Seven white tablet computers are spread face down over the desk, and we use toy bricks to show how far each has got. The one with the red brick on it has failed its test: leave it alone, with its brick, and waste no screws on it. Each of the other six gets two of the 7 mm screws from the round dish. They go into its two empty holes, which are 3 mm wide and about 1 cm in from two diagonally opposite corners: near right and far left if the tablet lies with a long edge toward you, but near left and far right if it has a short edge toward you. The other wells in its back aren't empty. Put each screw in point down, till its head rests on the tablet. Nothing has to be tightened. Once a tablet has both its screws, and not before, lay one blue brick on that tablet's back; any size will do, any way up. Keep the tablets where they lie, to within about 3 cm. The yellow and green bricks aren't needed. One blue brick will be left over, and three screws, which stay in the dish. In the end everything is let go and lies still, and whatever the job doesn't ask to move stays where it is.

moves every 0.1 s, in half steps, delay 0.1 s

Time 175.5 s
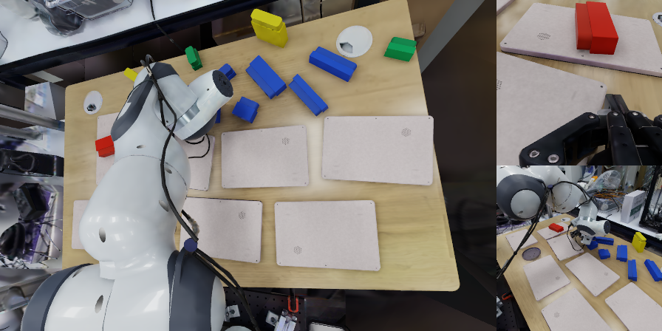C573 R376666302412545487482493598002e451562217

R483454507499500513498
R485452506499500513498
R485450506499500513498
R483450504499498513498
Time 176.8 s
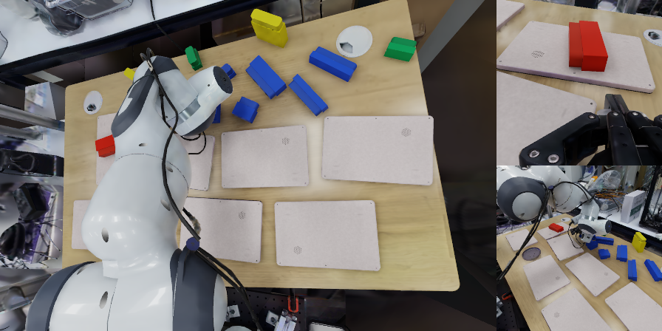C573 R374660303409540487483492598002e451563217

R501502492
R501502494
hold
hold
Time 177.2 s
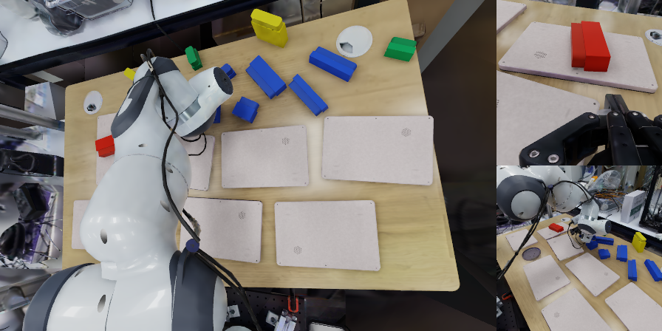C573 R374660302409540487483493598002e451562216

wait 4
R489504498
R477506492
R465508485
R457510481
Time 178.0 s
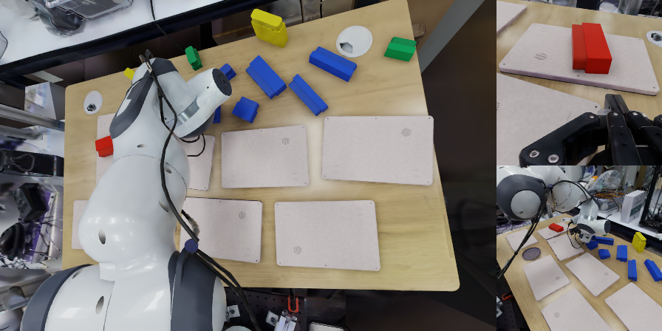C573 R371660301409539487483493598002e451562216

R458514483
R461516483
R470518489
R477518492
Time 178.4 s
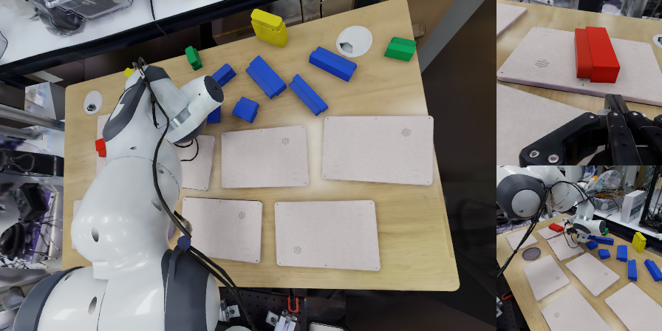C573 R366662298409539486482493598002e449561216

R486518498
R490520500
R494520502
R495520503
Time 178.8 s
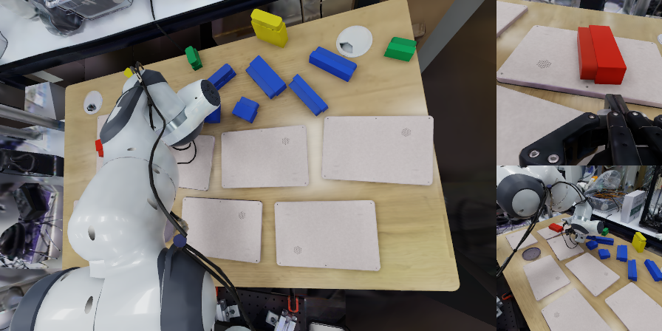C573 R365663297409540487482493598002e448561216

R495520506
R495520506
R496520508
R494520509
R494522509
R494522509
R494522509
R494522509
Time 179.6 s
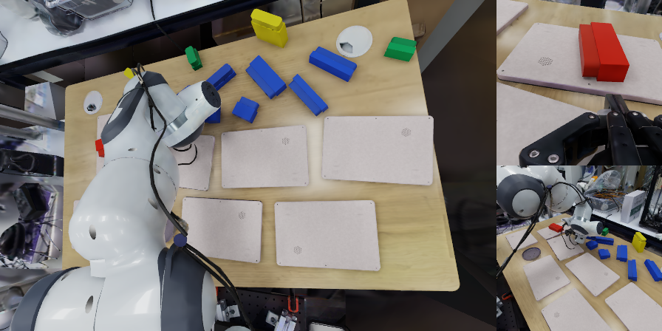C573 R365664297409540487482493598002e448562216

R494522509
R494520509
R495514511
R497508510
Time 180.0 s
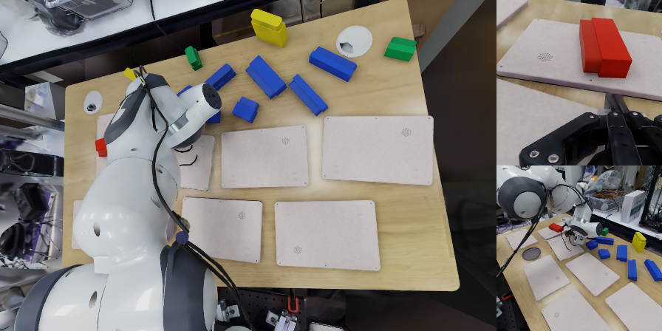C573 R364667297409540487483493598002e448563217

R499504508
R501500504
hold
hold
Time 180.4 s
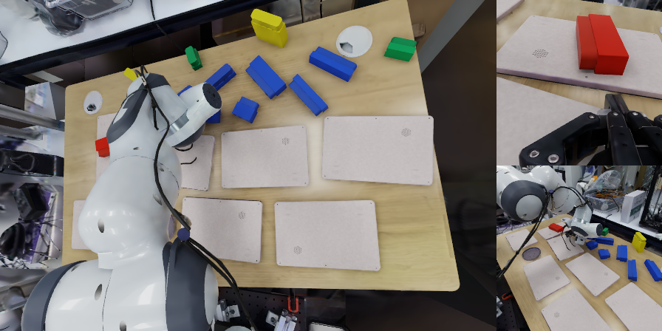C573 R364667298409540487483492598002e447565217

R500500497
R502500496
R499500496
R499500496
R499500496
R500502497
R502502496
R502502496
hold
R500502497
R500504497
R500504497
R500504497
R502504496
R502504496
R500504497
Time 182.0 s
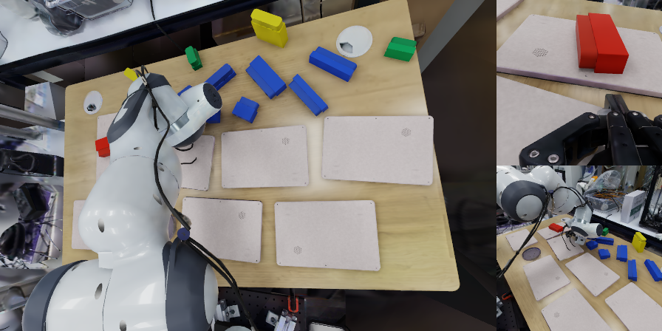C573 R364668298409540487483493598002e447565217

hold
hold
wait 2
R502498499500498500514
R500496500500498500508
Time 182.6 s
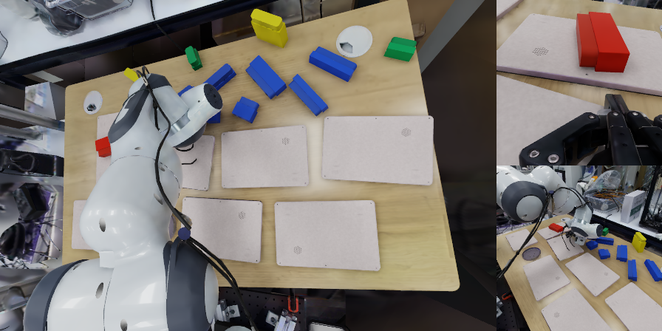C573 R364668298409540487483493598008e447565217

R503494500500498500514
R507494503
R508494504499500498526
R509492506500500497521
